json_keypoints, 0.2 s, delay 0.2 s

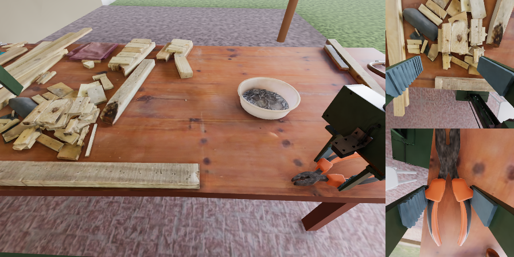R 349 -272 30, -3 8 -100, 97 25 -1, 61. L 429 410 153, 25 2 -97, 8 -100 0, 86. Base. Head 2 45. Camera 139 4 351, 70 3 -71, 4 -100 0
{"right": {"points": [352.4, -280.8, 149.3, 309.8, -281.9, 30.1, 387.7, -261.4, 29.3]}, "left": {"points": [398.7, 408.4, 269.5, 433.0, 357.4, 153.6, 424.8, 463.1, 153.2]}, "base": [0.0, 0.0, 0.000], "head": [0.034, 0.787]}

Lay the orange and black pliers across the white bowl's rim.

{"right": {"points": [388.0, -269.1, 218.1, 366.3, -263.4, 98.6, 404.3, -253.4, 98.6]}, "left": {"points": [398.5, 408.5, 269.5, 433.0, 357.4, 153.7, 424.9, 463.1, 153.2]}, "base": [0.0, 0.0, -0.002], "head": [0.035, 0.785]}
